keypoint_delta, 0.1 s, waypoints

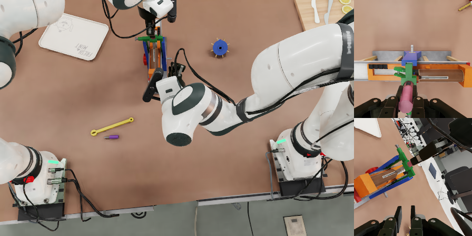R -23 828 488, -7 44 90, 44 -79 42, 19. L -105 840 649, -2 100 1, 2 1 -100, 19. Camera 1088, -1 94 33, 100 1 0

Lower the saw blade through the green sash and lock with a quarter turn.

R499500500504497501501505497 L500509498498499520498500484
